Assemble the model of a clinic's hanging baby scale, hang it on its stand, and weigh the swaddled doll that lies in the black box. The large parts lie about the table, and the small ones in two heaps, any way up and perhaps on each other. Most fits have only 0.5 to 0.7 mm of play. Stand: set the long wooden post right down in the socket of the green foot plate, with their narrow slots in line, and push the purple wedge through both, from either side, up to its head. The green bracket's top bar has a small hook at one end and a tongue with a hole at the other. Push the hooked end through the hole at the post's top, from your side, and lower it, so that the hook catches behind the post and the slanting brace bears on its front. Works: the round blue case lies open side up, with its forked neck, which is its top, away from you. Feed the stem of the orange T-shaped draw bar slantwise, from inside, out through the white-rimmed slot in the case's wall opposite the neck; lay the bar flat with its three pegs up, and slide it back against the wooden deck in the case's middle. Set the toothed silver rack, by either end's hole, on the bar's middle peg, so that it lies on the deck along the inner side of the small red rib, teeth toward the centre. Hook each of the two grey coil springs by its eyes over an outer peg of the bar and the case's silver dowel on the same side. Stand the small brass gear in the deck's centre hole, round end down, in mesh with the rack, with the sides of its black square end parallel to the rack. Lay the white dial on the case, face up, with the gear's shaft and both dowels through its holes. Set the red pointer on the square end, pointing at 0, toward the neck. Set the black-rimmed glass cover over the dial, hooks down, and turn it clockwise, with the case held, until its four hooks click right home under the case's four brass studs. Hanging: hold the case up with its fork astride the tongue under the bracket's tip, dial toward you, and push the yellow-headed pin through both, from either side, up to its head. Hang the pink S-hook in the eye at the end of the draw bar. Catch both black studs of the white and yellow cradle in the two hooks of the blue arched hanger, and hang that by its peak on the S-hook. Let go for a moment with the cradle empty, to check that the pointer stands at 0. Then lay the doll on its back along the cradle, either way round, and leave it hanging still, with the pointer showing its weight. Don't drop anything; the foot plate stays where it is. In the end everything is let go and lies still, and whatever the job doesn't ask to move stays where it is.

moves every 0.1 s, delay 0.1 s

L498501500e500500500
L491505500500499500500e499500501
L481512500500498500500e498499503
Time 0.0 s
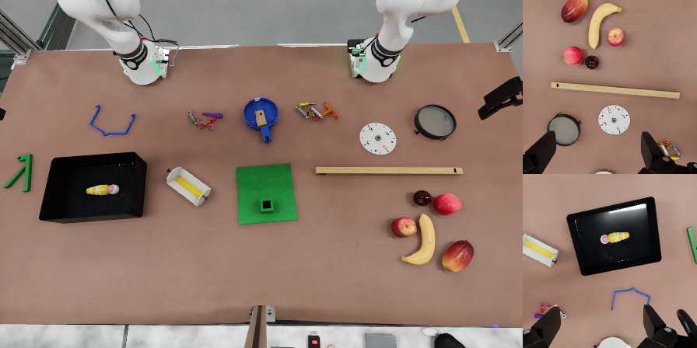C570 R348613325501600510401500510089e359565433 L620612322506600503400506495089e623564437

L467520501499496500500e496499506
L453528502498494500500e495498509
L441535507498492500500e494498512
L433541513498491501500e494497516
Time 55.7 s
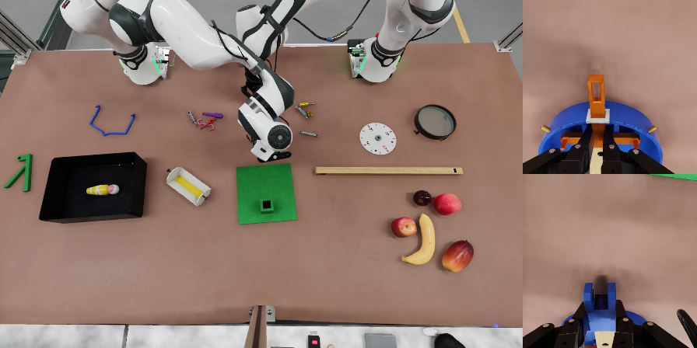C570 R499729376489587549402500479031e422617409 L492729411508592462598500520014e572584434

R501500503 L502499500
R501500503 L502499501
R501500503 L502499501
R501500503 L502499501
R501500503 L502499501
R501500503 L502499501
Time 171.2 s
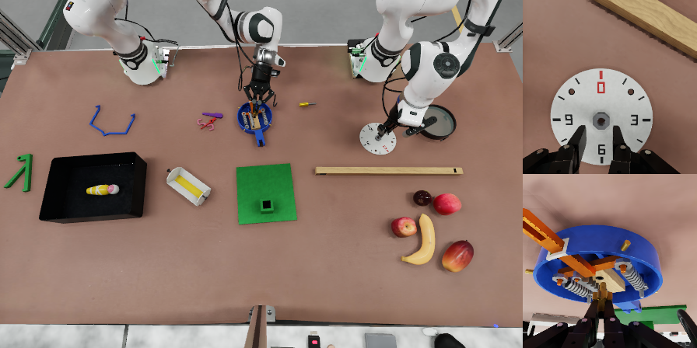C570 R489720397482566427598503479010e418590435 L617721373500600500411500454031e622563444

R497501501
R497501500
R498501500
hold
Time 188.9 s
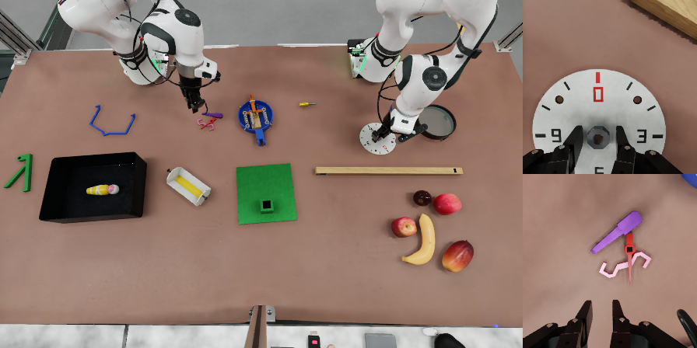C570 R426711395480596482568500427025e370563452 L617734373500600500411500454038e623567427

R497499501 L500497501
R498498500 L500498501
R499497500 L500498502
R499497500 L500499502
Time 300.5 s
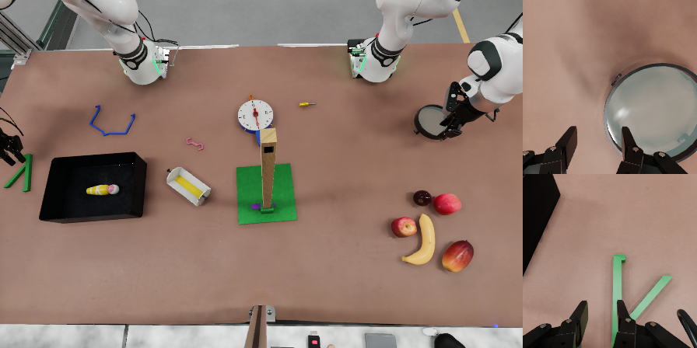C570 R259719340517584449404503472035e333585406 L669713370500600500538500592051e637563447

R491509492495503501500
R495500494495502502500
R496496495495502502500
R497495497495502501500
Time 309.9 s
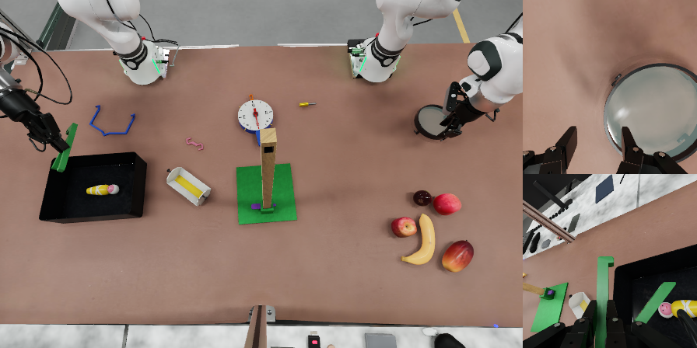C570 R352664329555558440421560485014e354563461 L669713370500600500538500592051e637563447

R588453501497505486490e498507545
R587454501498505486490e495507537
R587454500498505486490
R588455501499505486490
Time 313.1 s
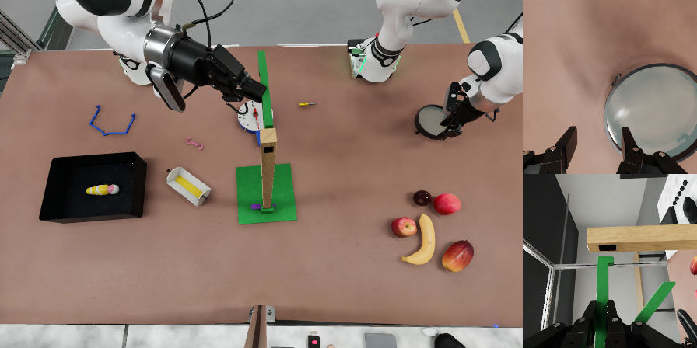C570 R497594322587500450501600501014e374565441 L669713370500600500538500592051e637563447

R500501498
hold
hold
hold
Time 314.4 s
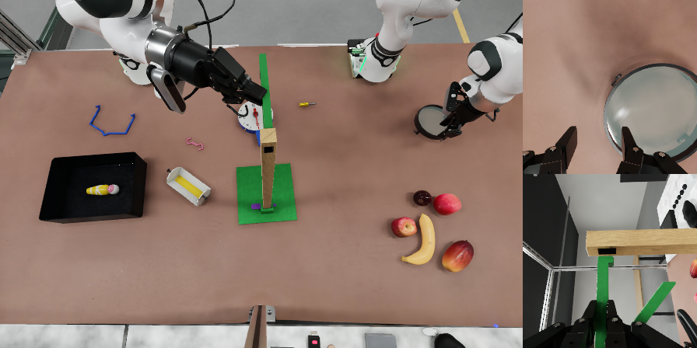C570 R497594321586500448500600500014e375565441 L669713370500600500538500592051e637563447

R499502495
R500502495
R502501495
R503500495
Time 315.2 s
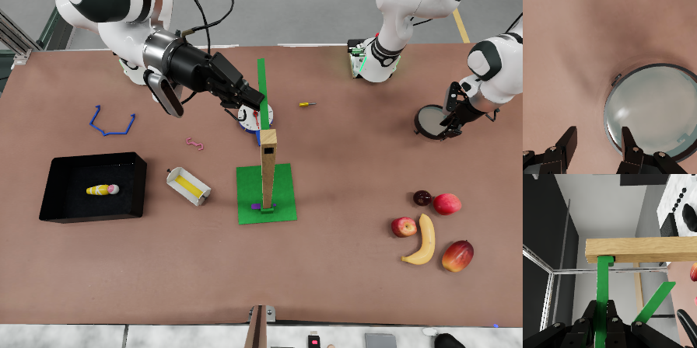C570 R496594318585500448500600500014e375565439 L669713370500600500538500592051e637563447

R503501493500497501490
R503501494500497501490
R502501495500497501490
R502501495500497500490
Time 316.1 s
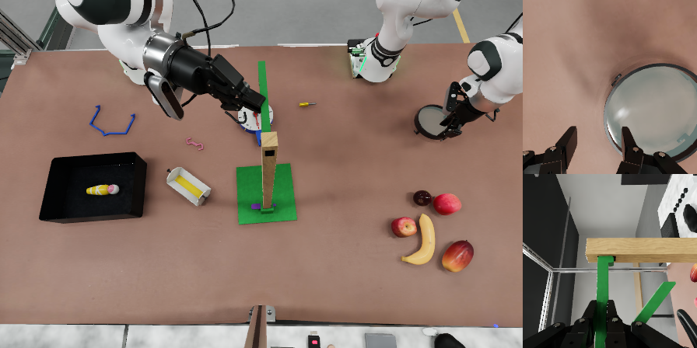C570 R497594317586499448500600499014e376566438 L669713370500600500538500592051e637563447

R501501495
R501501497
R501501498
R500501501
R500501504
R500501507
R500501510
R499501512
R499501513
R499501512
R499501512
R499501512
R499501512
R499501512
R498501512
R497500510
R496499507
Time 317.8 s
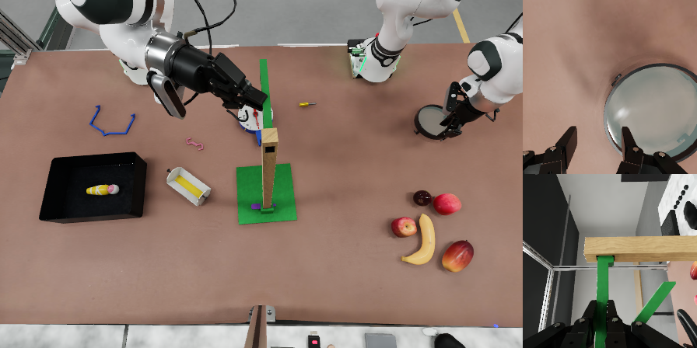C570 R498595319586499449500600499014e375565439 L669713370500600500538500592051e637563447

R497499504
R498500501
hold
R501501498
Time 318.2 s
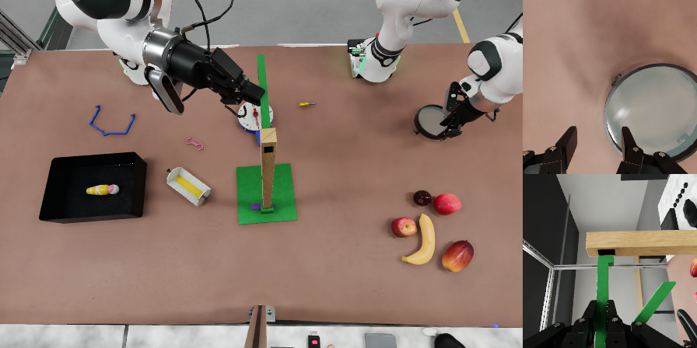C570 R496594321586499450500600499014e374565441 L669713370500600500538500592051e637563447

R501501498
R502501498
R502501498
R502501498
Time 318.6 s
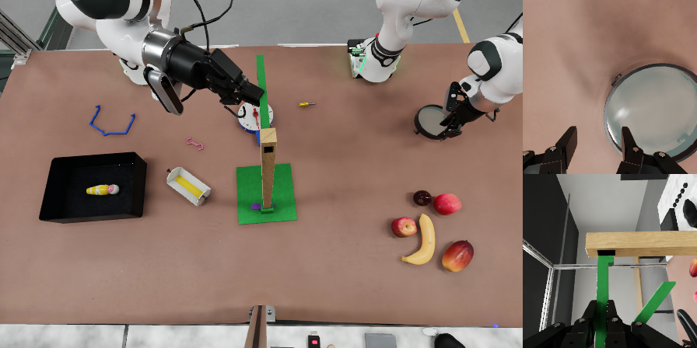C570 R496594321587500450500600499014e374565441 L669713370500600500538500592051e637563447

R502501498
R502501498
R502501498
R502500498
R501500498
R501500498
R501499498
R501499498
R501498498
R501498498
R501498497
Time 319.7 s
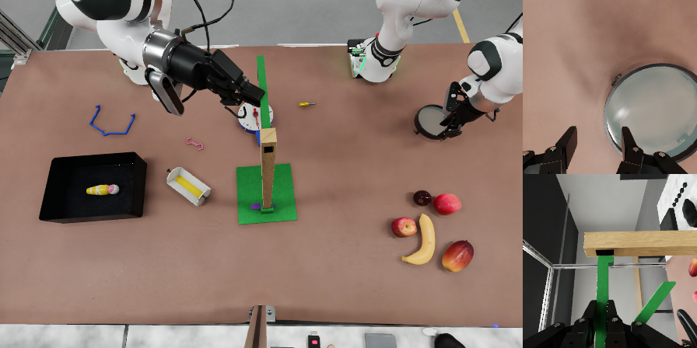C570 R497595321587500450500600499014e374565441 L669713370500600500538500592051e637563447

R501499497501499500490
R501500496
R501500495
R501500494
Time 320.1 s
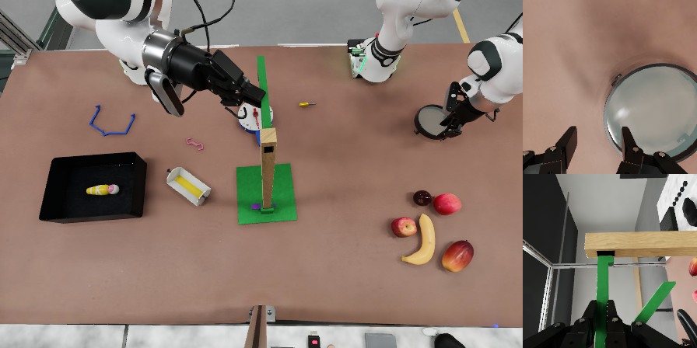C570 R497594320587500451500600500014e375565440 L669713370500600500538500592051e637563447

R501500494
R500500494
R500500494
R500499493
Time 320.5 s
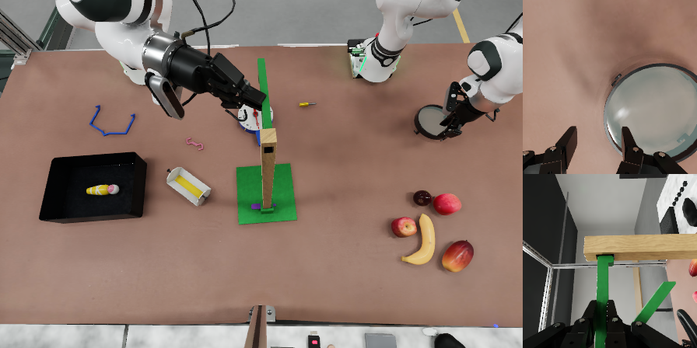C570 R497594319587500451500600500014e375565439 L669713370500600500538500592051e637563447

R500499493
R500499493
R500500493
R500500495
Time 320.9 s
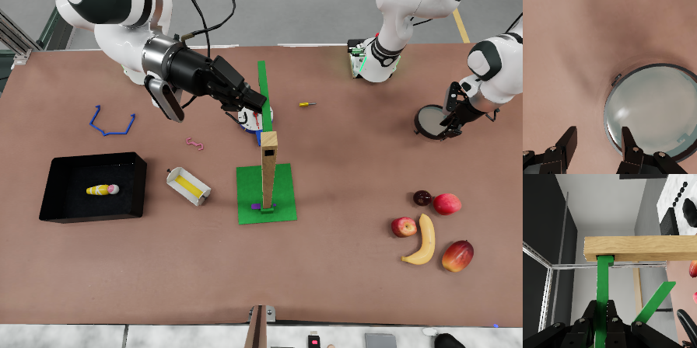C570 R497594317587500451500600500014e376566438 L669713370500600500538500592051e637563447

R500500495
R499500495
R499500495
R499500495
R499500495
R499500495
R499500495
R499500497
R499500498
R498500502
R498500505
R498500508
R498500511
R497500512
R497500513
R497500513
R497500513
R496500513
R496500513
R496500512
R496500512
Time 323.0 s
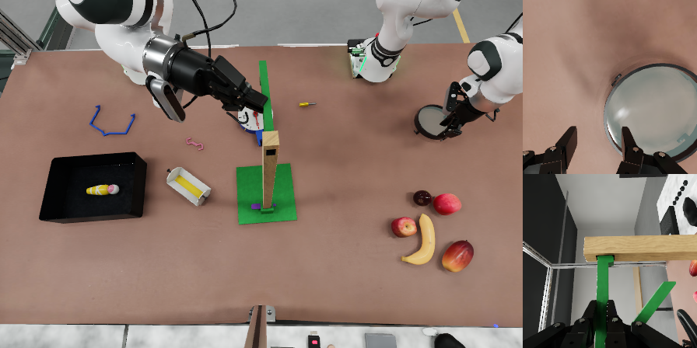C570 R498594318587500452500600500014e376566438 L669713370500600500538500592051e637563447

R496499510
R496499507
R497499503
R498500500
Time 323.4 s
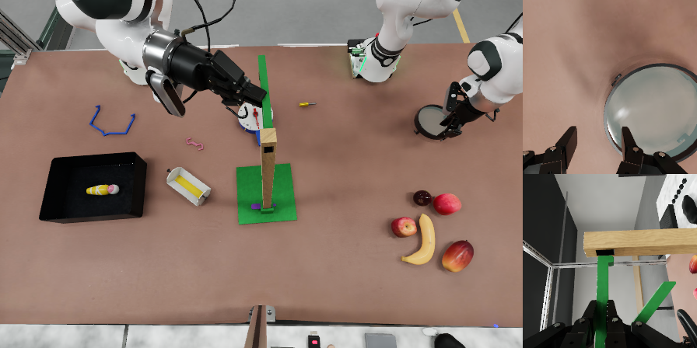C570 R497594321587500451500600501014e375565440 L669713370500600500538500592051e637563447

R500501498
R500501497
R501501496
R501501496
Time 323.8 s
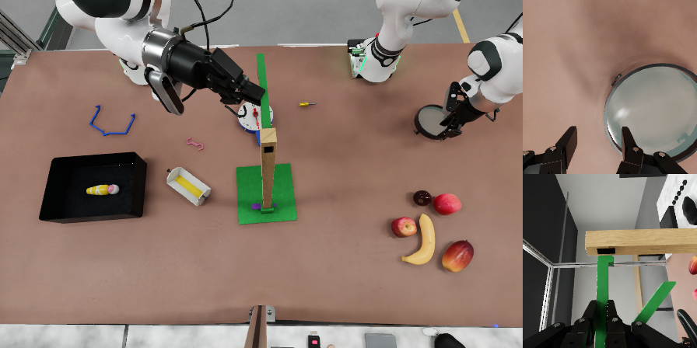C570 R497594321587500451500600500014e374565441 L669713370500600500538500592051e637563447

R501500496
R501500496
R501500496
R501500497
R501500497
R502500498
R502500498
R502500498
R502499498
R502499499
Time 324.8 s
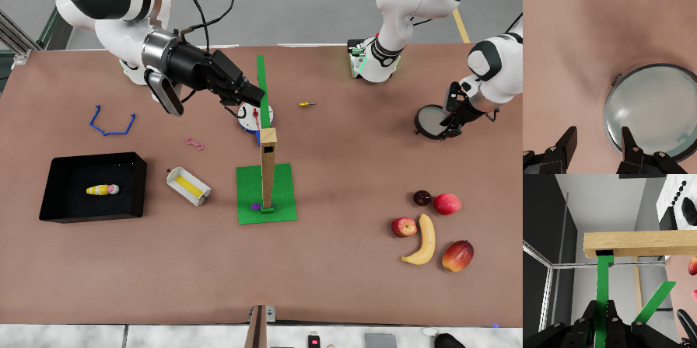C570 R497595321587500451500600500014e374565440 L669713370500600500538500592051e637563447

hold
hold
hold
hold
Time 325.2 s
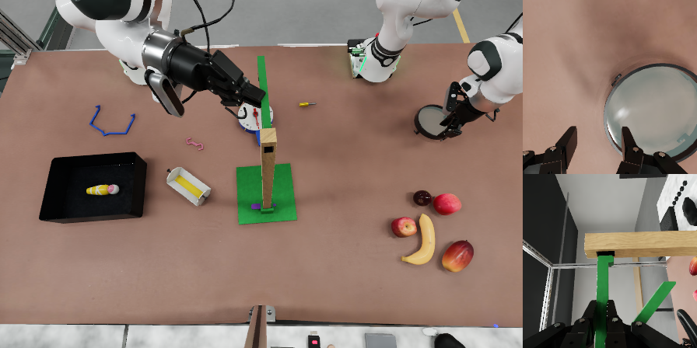C570 R497594320587500451500600500014e375565440 L669713370500600500538500592051e637563447

R500500500
R500500499
R500500497500500501490
R500500496
R501500494
R501501494
R501501494
R500501493
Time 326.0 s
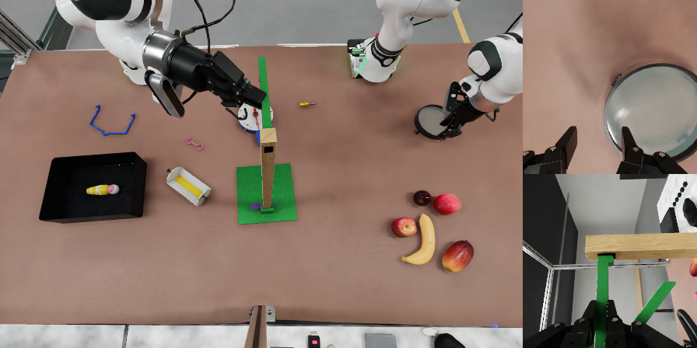C570 R497594319587500450500600500014e375565439 L669713370500600500538500592051e637563447

R500501493
R500501492
R500502493
R500502494
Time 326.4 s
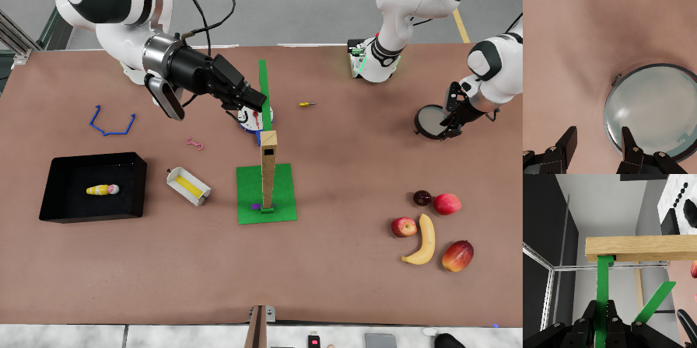C570 R497594317587499450501600500014e376566438 L669713370500600500538500592051e637563447

R500502496
R500501497
hold
hold
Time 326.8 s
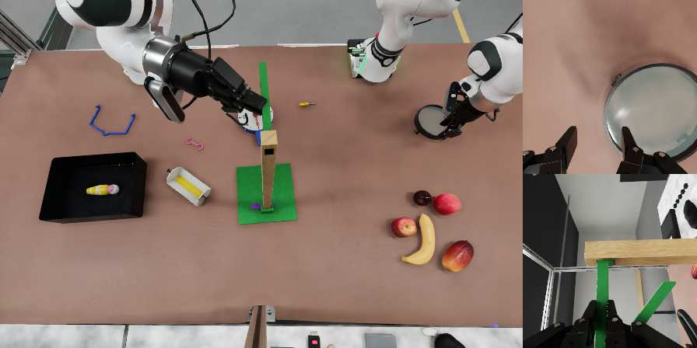C570 R497594316586499450501600500014e376566437 L669713370500600500538500592051e637563447

hold
hold
hold
hold
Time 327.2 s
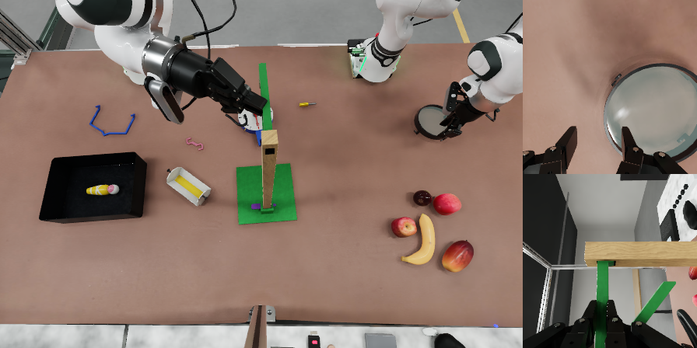C570 R498594316587500451499600499014e376566437 L669713370500600500538500592051e637563447

hold
hold
hold
hold
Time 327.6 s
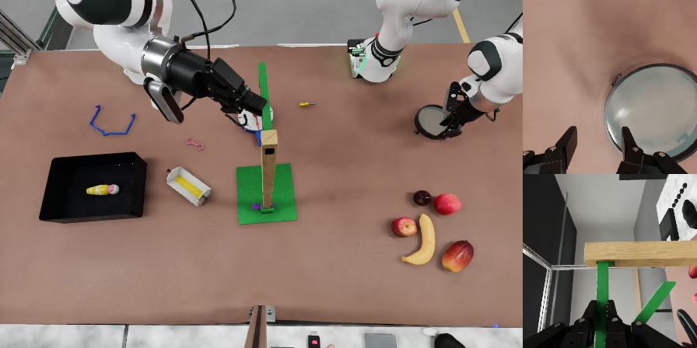C570 R497594316587501451499600500014e376566437 L669713370500600500538500592051e637563447

hold
R500500499
R501500498
R501500495
R502500492
R502499492
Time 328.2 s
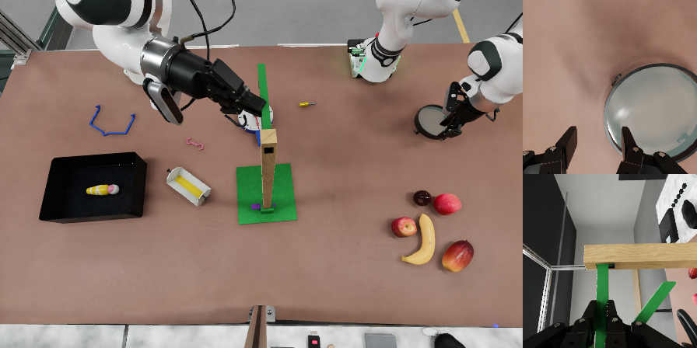C570 R497594315587501451499600500014e376566436 L669713370500600500538500592051e637563447

R502499491501500500490
R502499490
R502499492
R502499492502501500490
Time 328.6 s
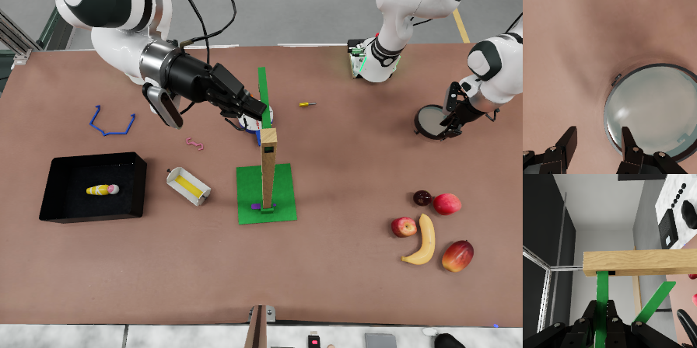C570 R497594313587501451499600501014e377567435 L669713370500600500538500592051e637563447

R502499491
R502499491502500500490
R502499490502500500490
R502499490502500500490
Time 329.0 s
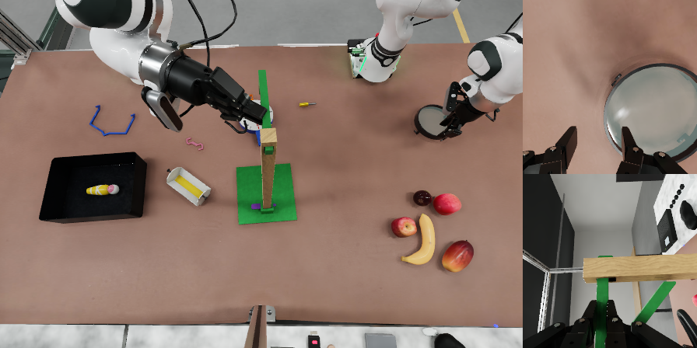C570 R497594311587502451499600503014e378567433 L669713370500600500538500592051e637563447

R501499490502500500490
R501500492
R501501495
R501503497
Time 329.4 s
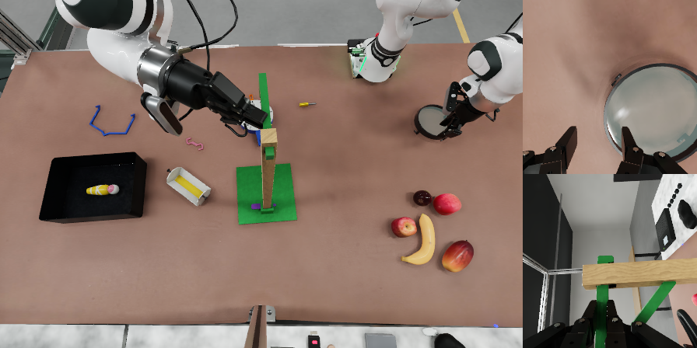C570 R498594309587503451499600504014e378568432 L669713370500600500538500592051e637563447

R501505498
R500506499
R500506500498501500490
R500505502496501500490
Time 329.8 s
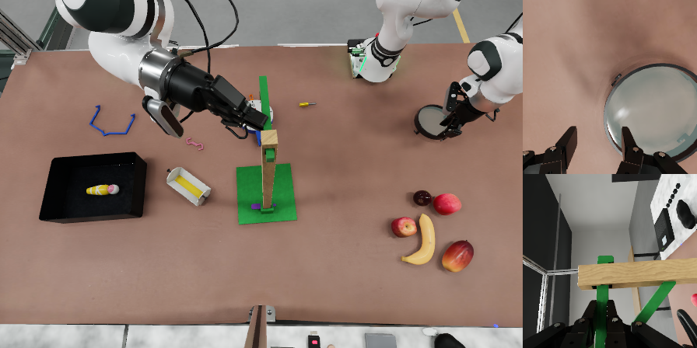C570 R498595308587504451499600505014e379568431 L669713370500600500538500592051e637563447

R500503503495501500490
R499503503496501499490
R499503503497501499490
R499502503497501498490
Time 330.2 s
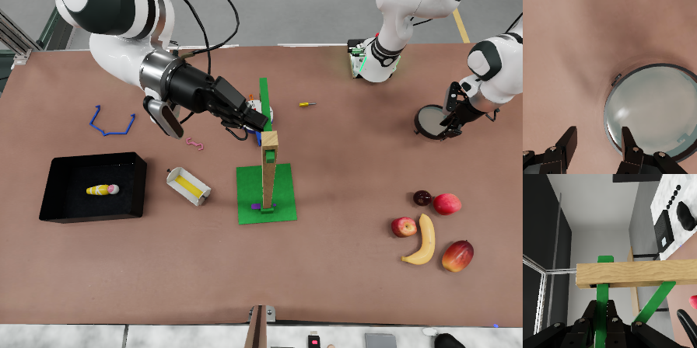C570 R498596308587504451497600503014e379568431 L669713370500600500538500592051e637563447

R499502503497501498490
R499502503497501498490
R499502503
R498502502
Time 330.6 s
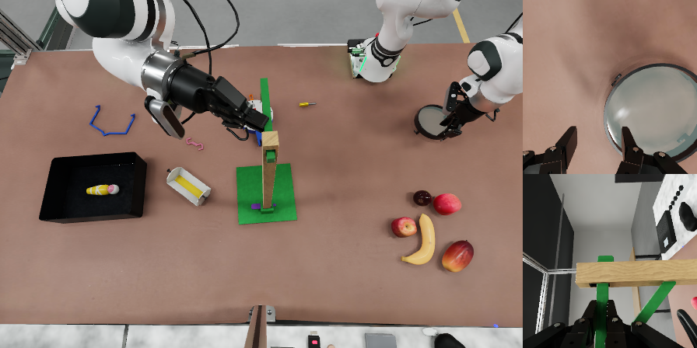C570 R498596308587502451499600502014e379568431 L669713370500600500538500592051e637563447

R498501502
R497501501
R497501501
R497501501
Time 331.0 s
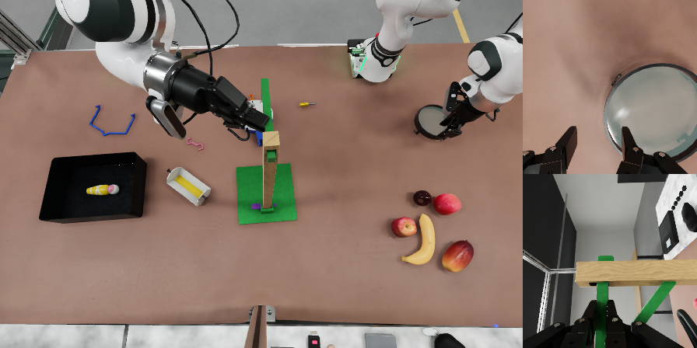C570 R499596308587501451500600501014e379568431 L669713370500600500538500592051e637563447

R497501501
R497501501500500501514 L500506501500500500472
R498501501500500501514 L500512502500500501472
R499501501500500501514 L499522503500500501474
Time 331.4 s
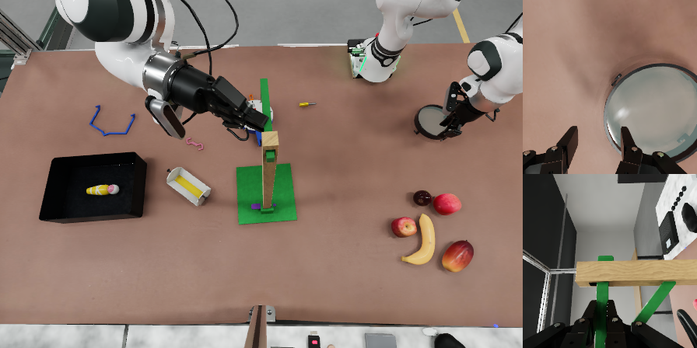C570 R498596308587501450499600501018e378568431 L669713370500600500538500592041e636563446

R499499501500500501506 L500532505501501500490
R497496503 L503535504
R494494505 L506534504503501497500
R485496510500499501500 L508527502503501496500
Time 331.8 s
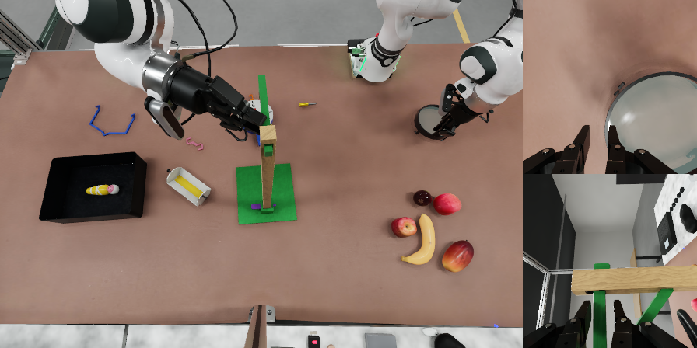C570 R497597309587501450499600501028e378568432 L666719371496600497538504592023e635564441

R478498514501499503500 L508520501503500496500
R467503521503498509500 L506513499502500497500
R459508527504497515500 L505508497502500498500
R448516533507497524500 L505505496
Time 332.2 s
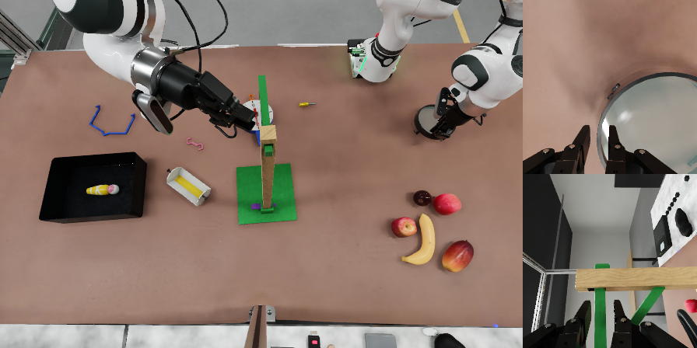C570 R491598311587506450494600500028e375566437 L667724372498600499538502592023e633565434

R443520535508497529500 L505504496
R455516529507499524500 L505504496
R451520530507499525500 L505505497
R463518522505499519500 L504505498
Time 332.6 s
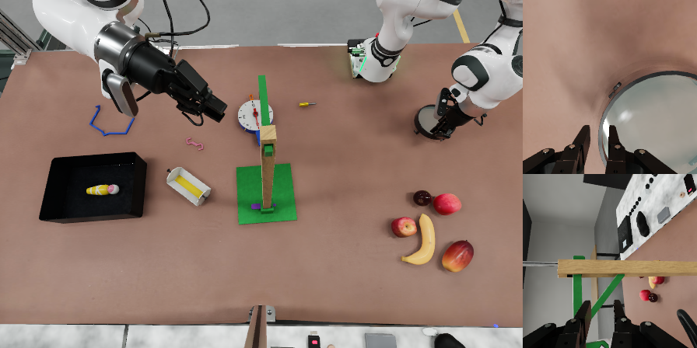C570 R476603319584530454468595505028e369563448 L668724371498600499538502592023e633565433

R452526525507498524500 L503505499
R442532530508496528500 L502503500
R429537536510495533500
R421539540510494534500
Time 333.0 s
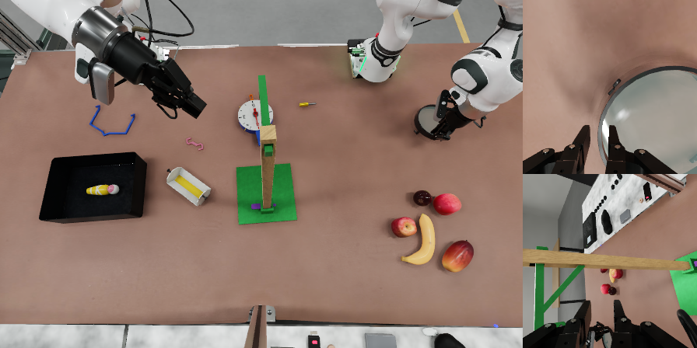C570 R462612326574554460444583508028e365562458 L669725371499600501539500592023e632566430

R418539542510494534500 L499498500
R419541541510494534500 L498498500
R421543539511494534500 L498498500
R424547535511493535500e497502512 L498498500
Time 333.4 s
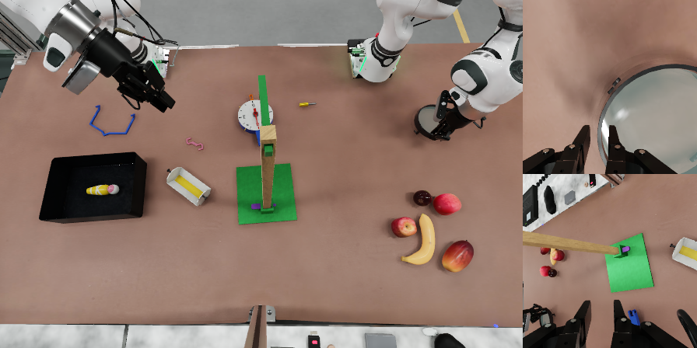C570 R438626339554580473419558508028e363563469 L669725371500600501539499592023e631566430

R427550532512492535500e498500503 L498498500
R435553527512492534500 L498498500
R442554523512492532500 L498498500
R454549514510494528500 L498498500
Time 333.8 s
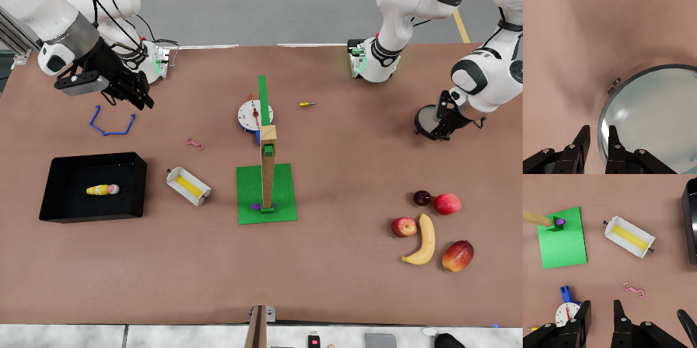C570 R416643352525596490403526504028e363564472 L669725371500600501539499592023e631566430

R465544506508495524500 L498498500
R479531498505497517500 L498498500
R489521493502499512500 L498498500
R495508489500500508500 L498498500
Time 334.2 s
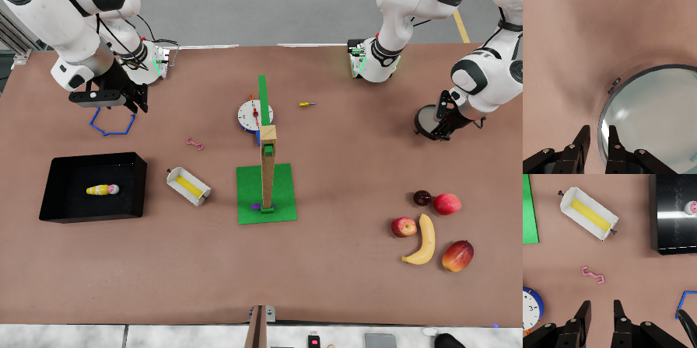C570 R406657358506600501400506498028e364563469 L669725371500600501539499592023e631566430

R497500488499501506500 L498499501
R498496487498502505500 L498499501
R498495487497502505500
R498495487497502505500 L499500502
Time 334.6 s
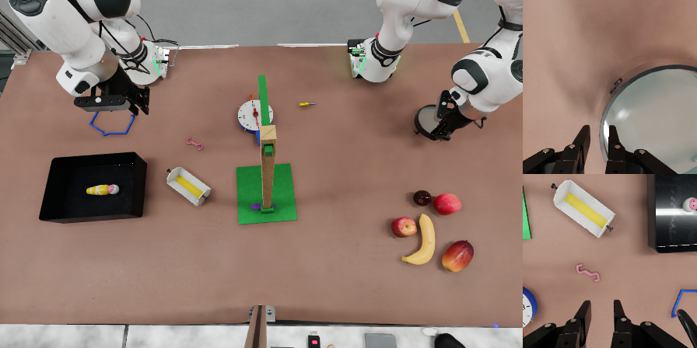C570 R405659358504600503400504497028e364563467 L669725371499600500539500592023e631566430

R499495487497502505500 L500501502
R501494488498502503500 L500501502
R503495489
R502497491
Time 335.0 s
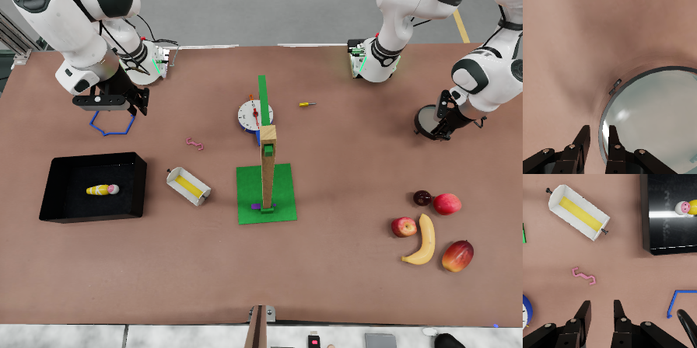C570 R404658357500600501400500498028e365563467 L668725371499600501539500592023e632566431

R501500494
R500501498
hold
hold
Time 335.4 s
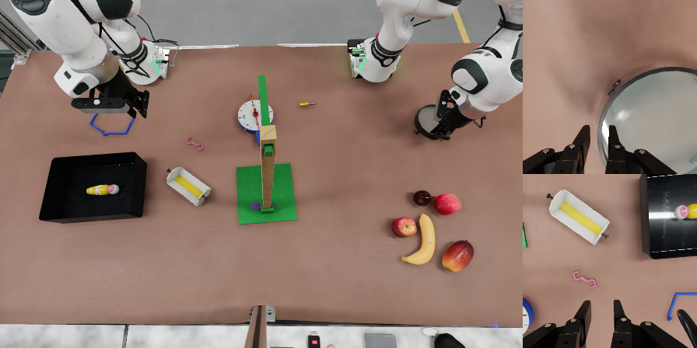C570 R405658354500600501400500499028e365563464 L668725371499600501539500592023e632566431

R500499502
R500499502
R500499502
R500499502
R500499502
R500499502
R500499502
R500499502
R500499502
R500499502
R500499502
R500500502
R500500502
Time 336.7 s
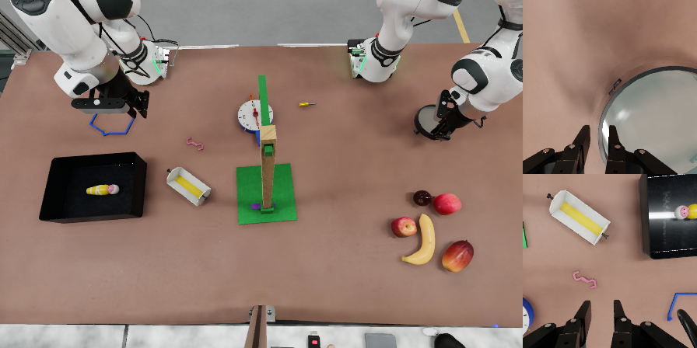C570 R405658354500600500400500499028e365563464 L668725371499600500539500592023e632566431

R499501502
R499501502 L500500500500500499477
R499501502 L500500500500500499477
R500501502 L500500500500500500480
